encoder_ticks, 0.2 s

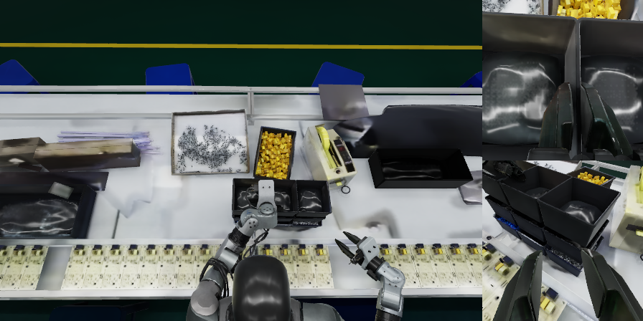R joints 18 -52 -40 -12 46 17 63, 231 -268 233, 72 60 -35, 63 -77 -1, 32. L joints -69 -4 -16 16 -74 54 81, 380 -30 188, 69 -3 -72, 2 -100 6, 6. Camera 17 56 1131, 47 0 -88, 3 -100 1
2250,1459,1592,1909,2570,2238,2764,32,1268,2006,1868,2231,1208,2661,2965,6

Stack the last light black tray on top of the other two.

2250,1459,1592,1909,2570,2238,2764,32,1273,2009,1863,2238,1218,2654,2951,0
